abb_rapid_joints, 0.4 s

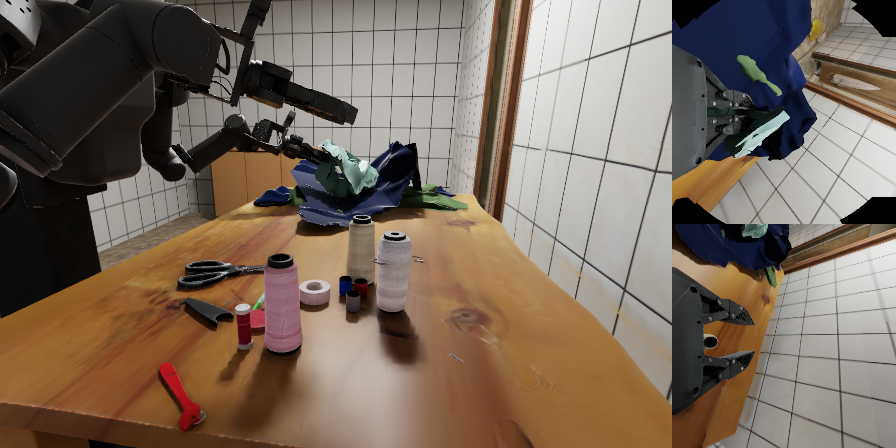R joints -32 -43 16 -136 -90 56 -51, 528 -108 307, 88 34 -33, 37 -93 2, 51. L joints 16 20 53 -125 82 53 28, 410 560 159, 87 29 -40, 47 -73 50, 13. Camera 568 -727 296, -9 96 -28, 100 10 1
T_ROB_R: MoveAbsJ [-32.3,-42.6,15.8,-135.9,-89.9,55.8,-50.9], vmax, fine, tool0;
T_ROB_R: g_MoveTo 51.2;
T_ROB_L: MoveAbsJ [15.9,19.7,52.8,-124.5,82.0,52.9,28.0], vmax, fine, tool0;
T_ROB_L: g_MoveTo 12.9;

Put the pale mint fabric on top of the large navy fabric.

T_ROB_R: g_MoveTo 50.2;
T_ROB_L: MoveAbsJ [15.5,20.0,53.4,-122.0,82.4,52.6,27.6], vmax, fine, tool0;
T_ROB_L: g_MoveTo 0.0;
